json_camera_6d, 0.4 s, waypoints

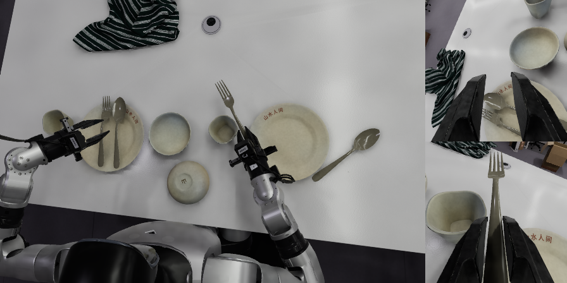R 75 -24 773, -26 -80 55, 85 -46 -27, 14. L -252 -32 729, 73 -41 54, 32 91 26, 23. Camera 850, -18 -16 -97
{"right": {"position": [0.075, -0.024, 0.773], "rotation": [-0.464, -0.396, -0.792, 0.848, -0.458, -0.268], "gripper": 0.014}, "left": {"position": [-0.252, -0.032, 0.729], "rotation": [0.603, 0.018, -0.798, 0.316, 0.913, 0.259], "gripper": 0.023}}

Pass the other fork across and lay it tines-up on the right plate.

{"right": {"position": [0.157, 0.020, 0.777], "rotation": [-0.188, -0.586, -0.789, 0.980, -0.061, -0.188], "gripper": 0.000}, "left": {"position": [-0.253, -0.032, 0.730], "rotation": [0.601, 0.013, -0.799, 0.317, 0.914, 0.253], "gripper": 0.024}}
